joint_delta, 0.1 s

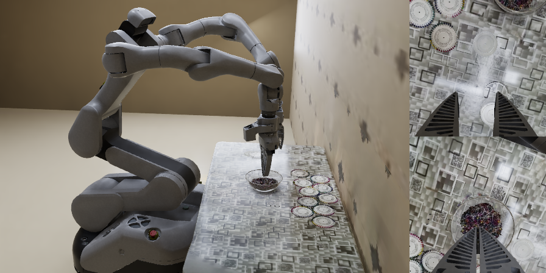R joints 46 14 -134 -33 -31 72 15, 520 30 73, 0 0 -100, -54 84 0, 2. L joints -64 51 137 -101 -61 54 -33, 480 313 77, 0 0 -100, -88 -47 0, 79. Base. Camera 865 -1613 834, -32 88 -34, 94 35 0

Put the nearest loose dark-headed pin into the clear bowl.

R493502498505493497494498 L500500500500500500500501 B500500500
